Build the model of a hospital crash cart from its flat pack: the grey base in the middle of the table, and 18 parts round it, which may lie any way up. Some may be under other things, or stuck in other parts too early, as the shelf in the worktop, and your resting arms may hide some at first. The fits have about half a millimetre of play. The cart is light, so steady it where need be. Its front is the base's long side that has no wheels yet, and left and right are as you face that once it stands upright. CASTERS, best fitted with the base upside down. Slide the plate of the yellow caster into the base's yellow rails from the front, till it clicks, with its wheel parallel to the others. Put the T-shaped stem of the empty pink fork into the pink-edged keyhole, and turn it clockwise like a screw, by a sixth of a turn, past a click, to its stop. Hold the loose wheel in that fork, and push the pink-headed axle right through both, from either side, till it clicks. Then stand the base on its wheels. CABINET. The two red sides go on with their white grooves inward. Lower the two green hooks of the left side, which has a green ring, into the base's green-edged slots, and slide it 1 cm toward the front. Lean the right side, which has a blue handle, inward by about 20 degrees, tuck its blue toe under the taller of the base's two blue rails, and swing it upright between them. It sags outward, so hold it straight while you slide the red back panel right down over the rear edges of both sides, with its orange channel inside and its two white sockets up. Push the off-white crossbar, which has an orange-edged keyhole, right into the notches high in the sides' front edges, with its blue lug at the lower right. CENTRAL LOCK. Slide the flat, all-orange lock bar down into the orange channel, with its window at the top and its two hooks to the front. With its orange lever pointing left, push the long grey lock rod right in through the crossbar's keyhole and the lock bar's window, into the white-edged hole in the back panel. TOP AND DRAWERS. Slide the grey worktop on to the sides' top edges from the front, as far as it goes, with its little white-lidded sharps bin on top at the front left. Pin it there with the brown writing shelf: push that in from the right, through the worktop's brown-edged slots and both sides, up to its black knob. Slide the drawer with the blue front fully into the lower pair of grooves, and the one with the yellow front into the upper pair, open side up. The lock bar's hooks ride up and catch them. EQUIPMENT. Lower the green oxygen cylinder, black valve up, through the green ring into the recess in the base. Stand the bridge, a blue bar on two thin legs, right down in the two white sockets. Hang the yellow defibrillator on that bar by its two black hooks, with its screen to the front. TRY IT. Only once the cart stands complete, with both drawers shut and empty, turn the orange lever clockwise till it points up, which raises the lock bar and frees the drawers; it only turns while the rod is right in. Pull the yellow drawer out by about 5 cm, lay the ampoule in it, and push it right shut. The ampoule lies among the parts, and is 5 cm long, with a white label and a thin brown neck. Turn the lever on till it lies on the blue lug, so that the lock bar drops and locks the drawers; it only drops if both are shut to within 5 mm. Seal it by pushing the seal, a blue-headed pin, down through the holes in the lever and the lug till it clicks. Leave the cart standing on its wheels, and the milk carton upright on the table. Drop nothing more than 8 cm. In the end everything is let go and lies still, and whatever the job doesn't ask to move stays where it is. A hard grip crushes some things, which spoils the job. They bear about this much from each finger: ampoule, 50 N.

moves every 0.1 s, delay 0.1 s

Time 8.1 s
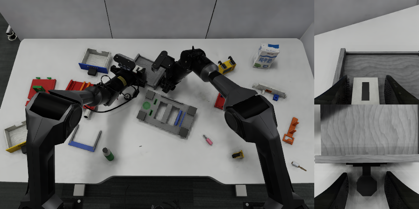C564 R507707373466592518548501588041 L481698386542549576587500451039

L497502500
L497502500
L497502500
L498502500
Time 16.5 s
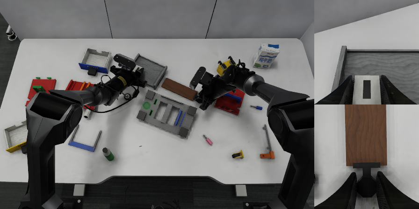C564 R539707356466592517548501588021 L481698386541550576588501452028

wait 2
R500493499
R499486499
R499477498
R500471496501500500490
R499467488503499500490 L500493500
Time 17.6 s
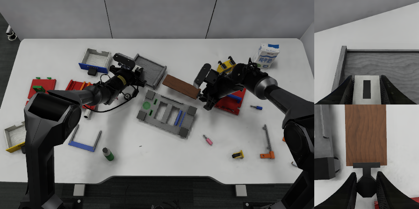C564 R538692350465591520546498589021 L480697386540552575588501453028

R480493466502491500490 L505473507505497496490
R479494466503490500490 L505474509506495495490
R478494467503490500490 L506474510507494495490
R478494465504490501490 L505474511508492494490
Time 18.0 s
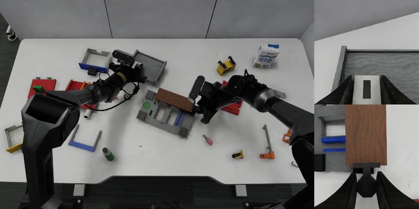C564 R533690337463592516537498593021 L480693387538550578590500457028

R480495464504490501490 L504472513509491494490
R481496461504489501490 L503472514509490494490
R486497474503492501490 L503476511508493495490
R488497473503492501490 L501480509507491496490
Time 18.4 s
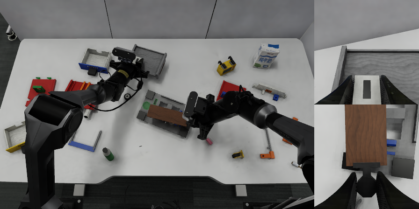C564 R527689324461591514526497596021 L480689391532544584594498465028

R489498469503492501490 L498482509507489496490
R488498462504490501490 L496482509507487496490
R490498472503492501490 L497485508506490497490
R493501472503492500490 L495489506505490498490
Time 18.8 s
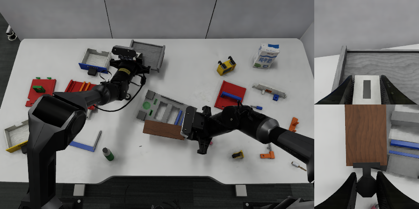C564 R525689313460591511517495598021 L479685393523539589597496476028

R494503469502491500490 L493491504504488498490
R494506462502489500490 L491492504503486499490
R495504472502492500490 L494492503503489499490
R496516483499495497490 L491495501501488500490
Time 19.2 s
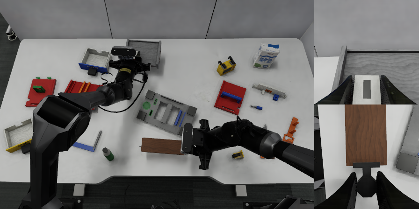C564 R524690302460591508507495600021 L477684394512538592599495489028

R496528490495496495490 L489498498500485500490
R496529493495497495490 L490499497500486500490
R497533496496498496490 L488503493498484500490
R498533499498499497490 L486507490496483501490
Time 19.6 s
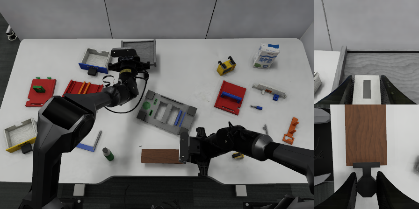C564 R523697298463593502503499600021 L473686393499540592600496503028

R498526501 L490504491496487502490
R498515501 L491508490495488502490
R498506501 L493510489495490502490
R498504501 L494510489495491501490
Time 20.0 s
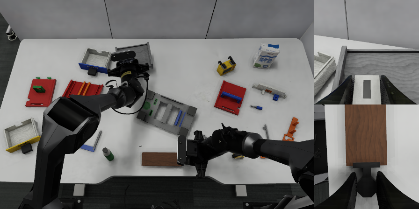C564 R523704298465594500503500600021 L470689390485545588598498518028

R498503500 L496510492497494501490
R498503500 L499508496499496501490
R498502500 L500507499
L501505500
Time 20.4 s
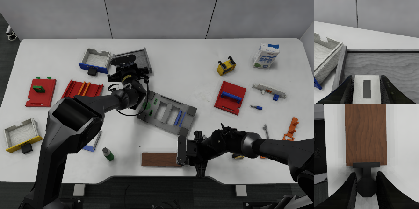C564 R523705298465594500502500600021 L468694387478550584597500525028

L501504500
L502503500502499500490
L502503500
L502501500
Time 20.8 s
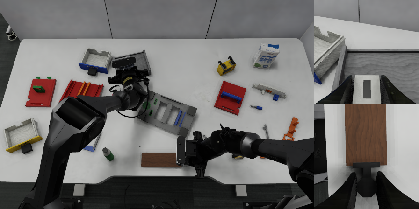C564 R523705298465594500502500600021 L467697387477550583596500526028

L502498501
L503496501
L502495501
L502495501
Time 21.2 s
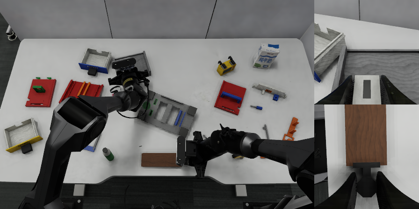C564 R523705297465594500502500600021 L467698387477550583596500526028

L502496501
L502497501
L501498500
hold
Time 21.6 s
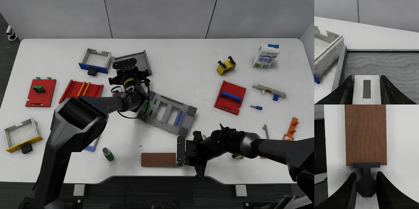C564 R523705298465594500502500600021 L468697387477549584597500526028

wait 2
R501502500 L500500500
R501503500 L500502501
R500504500 L500503501
R500504500499501500490 L500504501
R501504500 L500505500
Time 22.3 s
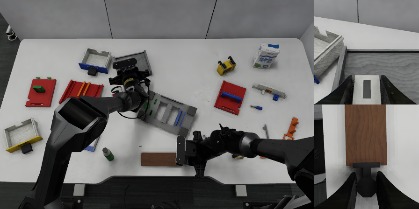C564 R523705298465594501502500600021 L468697387477549584597500526028

R501505499 L500505500
R501503500 L500503501
R501502500 L500502500
R501501499 L500502500
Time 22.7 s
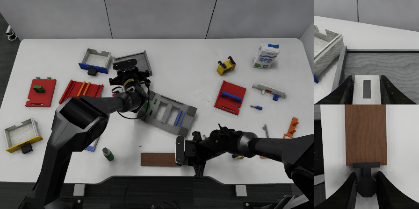C564 R522707298465594500503501600021 L468698387477548584597500526028

R501501499 L500503500
R501501499 L500502500
L500502500
R501501499 L500502500
R502501499 L499502500
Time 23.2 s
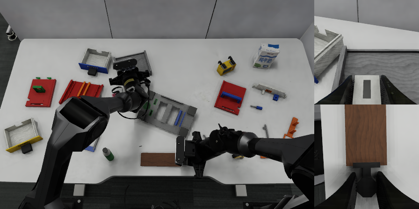C564 R522707298465594500503501600021 L468698387477548585597500526028

L500502500
L500502500
L500502500
hold
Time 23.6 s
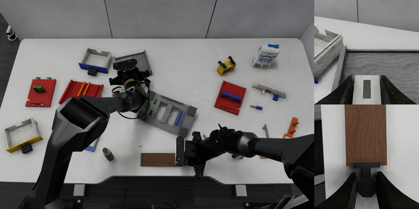C564 R522707298465594500502501600021 L468698387477548585597500526028

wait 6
R500500500500500500520 L500501499499499500514
R500500500500500500520 L500501500499499500511
R500500500500500500516 L499501499499499500509
hold
R498499501
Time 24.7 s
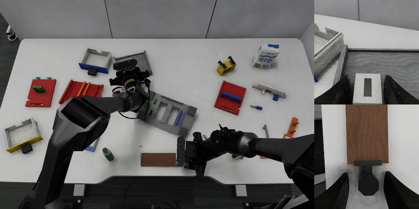C564 R523707297466594500503501600040 L468699387476549584596500527038

R498499501
R498499501 L501498500
R501490501 L503494493
R503481500500500501500 L505490487
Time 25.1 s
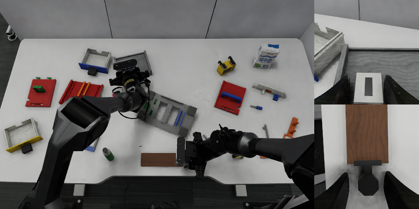C564 R523707297465594500503501600040 L468699387476549584596501527038

R508470503502502502500 L508486480501501500500
R511464505504503503500 L509484476501501500500
R512463510508507506500 L513482473502503500500
R512465512511510507500 L518481470503505499500
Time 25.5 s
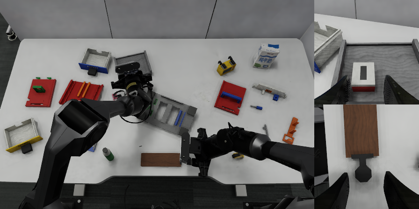C564 R525700299463593503505498600040 L471697382478550584597501525038

R512470511511511508500 L522481468504508498500
R511473512511511508500 L526480468505510498500
R510477513511510508500 L525481472506510499500
R510478512511510508500 L524482471506510499500
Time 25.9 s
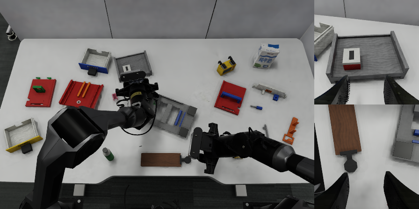C564 R529689303457588520518487598040 L479691370487548587599499516038

R510478511511511508500 L524484469505511499500
R510477511511511508500 L524485466505512498500
R507484508507508506500 L524489464504513499500
R504491505504504503500 L522493462504514499500
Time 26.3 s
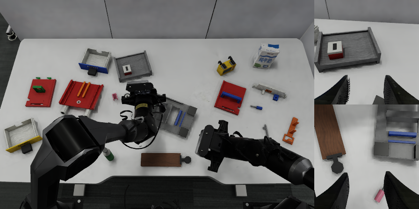C564 R532682306453581534529478593040 L488687360499545589600497503038

R502496503 L521496462503514499500
R501497502 L518500461502514500500
R501497501 L516503460501514500500
R500497501 L514505461501513501500
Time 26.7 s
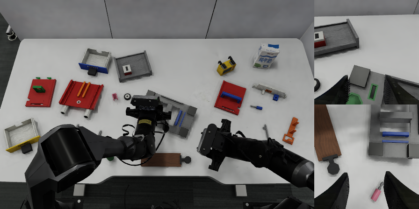C564 R532681307453580537532477592040 L494688348512545589599497488038

R500498501 L512507460500513501500
L509507463500513501500
L506505471500511501500
L505505476501509500500
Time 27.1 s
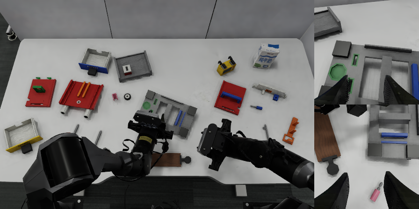C564 R532681307452580537532476592040 L498692333525548584596499472038

L505504480501508500500
L505504482501508500500
L503503488501506500500
L503503497501503500500
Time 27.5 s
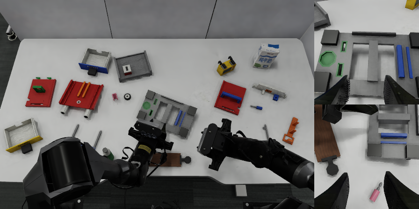C564 R532681307452580538532476592040 L500694327532548581593500463038

L503504503
L502506506
L503505508501501499500
L503504509
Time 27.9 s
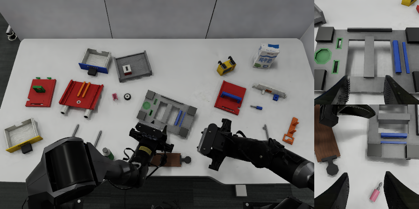C564 R532681307452580538532476592040 L500695327533549581592500461038

L504504510
L503504509
L502502506
L501501504
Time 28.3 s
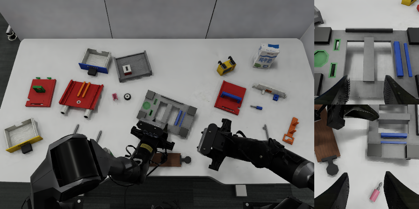C564 R532681307452580538532476592040 L501697329534549580592500461038

L501500503
L500500503
L500500503
L500500503
L500500502
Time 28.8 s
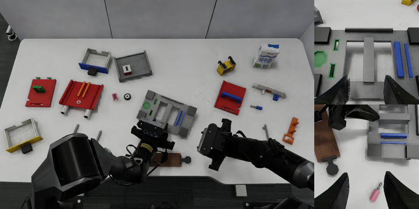C564 R532681307452580538532476592040 L502697329534549580592500461038

hold
hold
hold
hold
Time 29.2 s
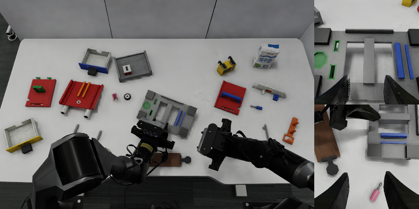C564 R532681307452580538532476592040 L502697329535548581592500461038

hold
L504503506
L507505512501501500500
L509506514
L506504509
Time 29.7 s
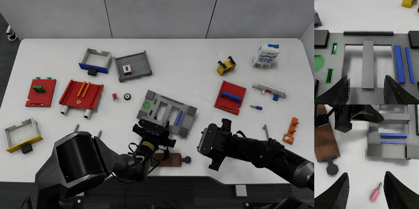C564 R532681307452580538532476592040 L503698331535547581592500461038

L504504507
L504505506
L504506506
L504506506
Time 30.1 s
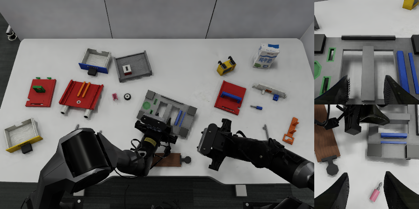C564 R532681307452580538532476592040 L505699335535546582592500461038

L504506506
L504507505
L503507503
L502506501
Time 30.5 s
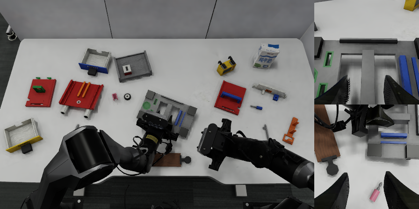C564 R532681307452580538532476592040 L506700338535545582592500461038

L501504499
L500503498
L500503498
L500503498
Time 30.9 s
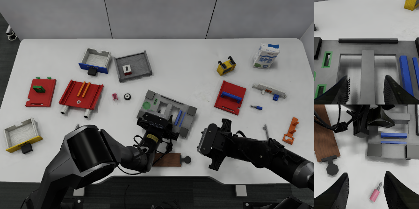C564 R532681307452580538532476592040 L506700338535546582592500461038

L500502498
L500501499499501500462
L500500500500500500462
L500500500500500500477
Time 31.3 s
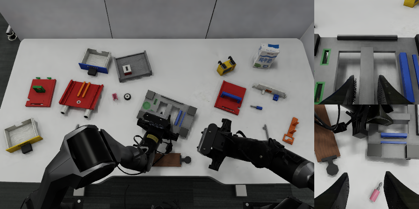C564 R532681307452580538532476592040 L506701338535547581592500460020

L500500499500500500485
L500500500500500500485
L500500500500500500485
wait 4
R498499503495506503500 L500493499
R496499506490511506500 L500487499
R493498509486516509500 L499478500
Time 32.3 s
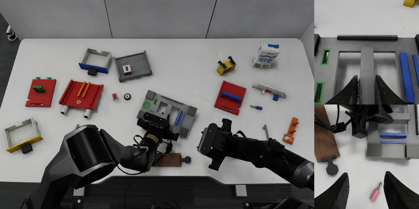C564 R532681307452579538535478591040 L506701338536548580591500460016

R491499509484517509500 L498470502500499499490
R490499509483517510500 L496467505499496495490
R491499509483517509500 L494468508496494492490
R491499509483516509500 L491471510493491488490
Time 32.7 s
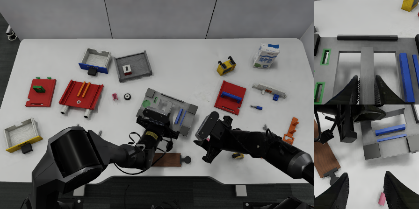C564 R531680310452580536552493585040 L506696337536550579592498460016

R490499509482517510500 L491473512491490486490
R490499509482517510500 L492472513491489483490
R490499509482517510500 L492471513490488481490
R490499509482516510500 L494469512489488479490
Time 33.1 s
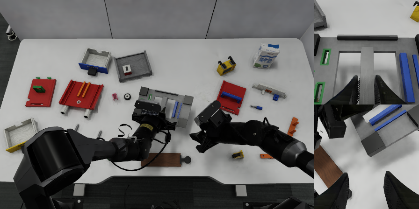C564 R528680314450581531568515571040 L502690340534556576594482472016

R490499510483516509500 L494468512489488479490
R490499510483516509496 L495466510489489479490
R490499510483516509500 L495465509490490478490
R490499510482516510500 L496465508490491478490
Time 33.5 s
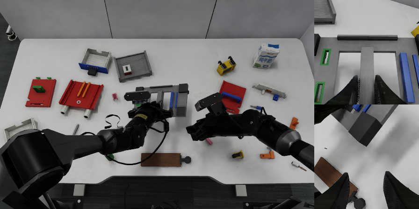C564 R526679318447580528578533552038 L499683342536560572591460488016

R490499510482516510500 L497465507490491478490
R490499511482515510500 L499466506489492478490
R490498511482515510500 L499467505488492478490
R490498511482515510500 L500470505487492478490
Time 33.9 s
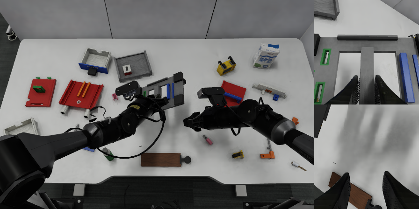C564 R524679322444579524582549529037 L498676343542562567581441504016

R490498511482515510500 L501471504487493479490
R490498512482515510500 L502474504487493479490
R490498512482515510500 L503476504486494480490
R491497512482515510500 L505479504485494480490
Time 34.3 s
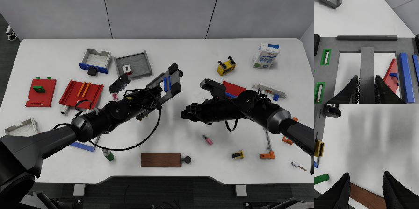C564 R522679326441578522580559507037 L497671344549563561568429519016

R491497512481515510500 L506481504484495481490
R491497513481514510500 L506484505484496482490
R491498513481514510500 L507488505484497483490
R491498513481514510500 L507494506483496483490
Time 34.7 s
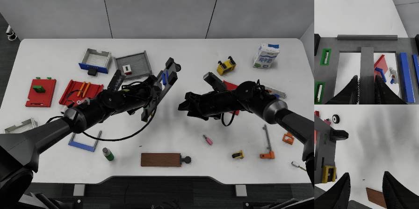C564 R520678332436575519571567478037 L498668344558564551549423540016

R491497512481514510500 L507499507482496483490
R492497513481514511500 L508502508481496484490
R492497513481513511500 L508503508481496484490
R493497514481513511500 L507504509480496484490
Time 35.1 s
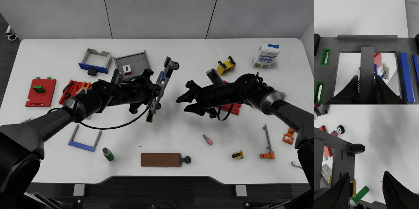C564 R518678337432571517558567453037 L499670347565564541535427558016

R493496514481513511500 L507505509480496484490
R493496514481513511500 L506505510480497484490
R493496514481513511500 L505505510481497483490
R494496514481512511500 L504504511481496483490
